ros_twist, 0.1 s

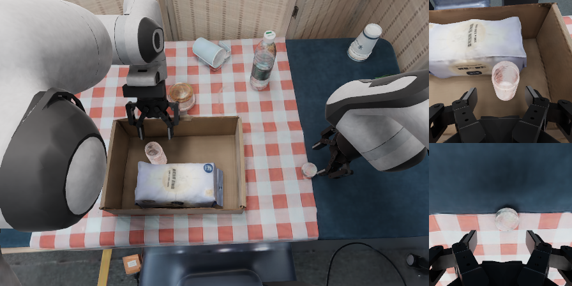R 396 -308 75, 1 33 -95, -100 3 0, 66. L 476 141 112, -63 3 -77, 5 100 -1, 66. Camera 144 -9 792, 40 -1 -92, -4 -100 -1

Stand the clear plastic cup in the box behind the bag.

right_twist: {linear: {x: -0.003, y: 0.003, z: 0.072}, angular: {x: 0.02, y: -0.01, z: -0.01}}
right_gripper: {position: 0.066}
left_twist: {linear: {x: 0.024, y: 0.000, z: 0.064}, angular: {x: 0.00, y: 0.00, z: 0.00}}
left_gripper: {position: 0.066}
